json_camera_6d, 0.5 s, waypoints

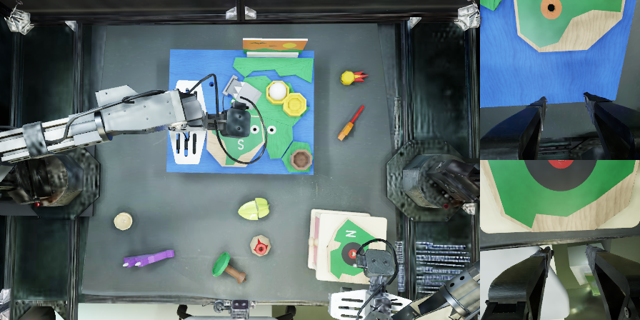R 249 294 718, 3 7 100, 100 8 -4, 34. L -103 -64 693, -1 5 100, -1 100 -5, 35. Camera 861, -2 -5 -100
{"right": {"position": [0.249, 0.294, 0.718], "rotation": [0.081, -0.994, 0.070, 0.996, 0.078, -0.037], "gripper": 0.034}, "left": {"position": [-0.103, -0.064, 0.693], "rotation": [1.000, 0.013, 0.010, -0.012, 0.999, -0.051], "gripper": 0.035}}

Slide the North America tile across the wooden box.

{"right": {"position": [0.248, 0.285, 0.718], "rotation": [0.083, -0.994, 0.075, 0.996, 0.081, -0.034], "gripper": 0.034}, "left": {"position": [-0.103, -0.064, 0.692], "rotation": [1.000, 0.014, 0.010, -0.013, 0.999, -0.051], "gripper": 0.035}}
